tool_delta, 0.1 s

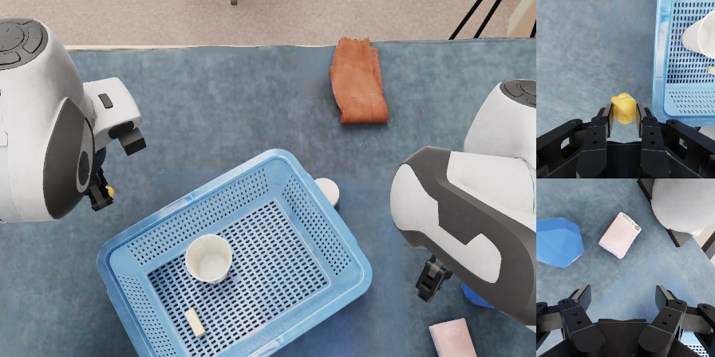R 246 767 137, -5 92 -39, -67 -32 -67, 72. L -243 716 253, -6 100 -6, 52 -2 -86, 25. Camera 891, 0 94 35, 100 0 0

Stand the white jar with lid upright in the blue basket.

R454502489495491472501 L517535494497499499475
